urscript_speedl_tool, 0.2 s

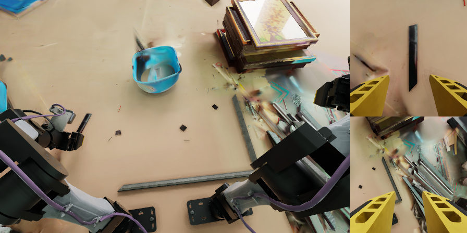R 402 405 269, 12 89 43, 96 1 -29, 45. L -395 652 281, 4 89 46, 97 8 -24, 73. Camera 687, 0 87 49, 100 0 0

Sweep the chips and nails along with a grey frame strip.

speedl(in_tool([0.000, 0.000, 0.000, 0.00, 0.00, 0.00]), a=5) # right
rq_move(132) # right
speedl(in_tool([-0.011, -0.003, 0.022, 0.00, 0.00, 0.00]), a=5) # left
rq_move(54) # left
